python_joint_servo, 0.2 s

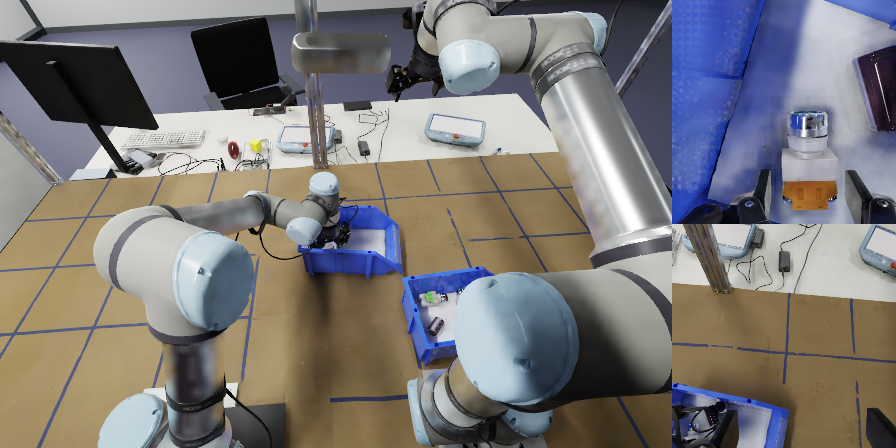R joints 90 -92 73 -101 -90 -6, 579 -243 547, 50 0 -87, 9 -99 5, 87. L joints -117 -118 -98 -52 91 -39, 504 -16 59, 5 1 -100, 22 -97 0, 53. Camera -125 -33 915, 66 -1 -75, -5 -100 -3
right.servo_j([1.573, -1.613, 1.277, -1.767, -1.576, -0.097])
right.gripper.move(0.087)
left.servo_j([-2.034, -2.056, -1.718, -0.906, 1.591, -0.673])
left.gripper.move(0.053)

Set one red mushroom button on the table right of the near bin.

right.gripper.move(0.088)
left.servo_j([-2.034, -2.029, -1.695, -0.952, 1.591, -0.673])
